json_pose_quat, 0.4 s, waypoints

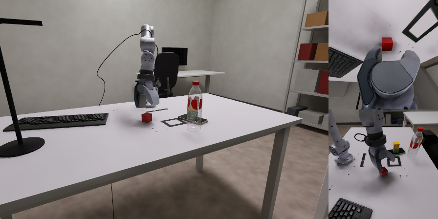R 270 -148 84, 12 -19 -98, 87 49 1, 72. Camera 1114 -517 334, -83 48 -28, 50 87 0
{"arm": {"position": [0.270, -0.148, 0.084], "rotation": [0.098, 0.500, 0.859, -0.051], "gripper": 0.072}}

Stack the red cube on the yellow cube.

{"arm": {"position": [0.266, -0.147, 0.026], "rotation": [0.092, 0.484, 0.869, -0.050]}}
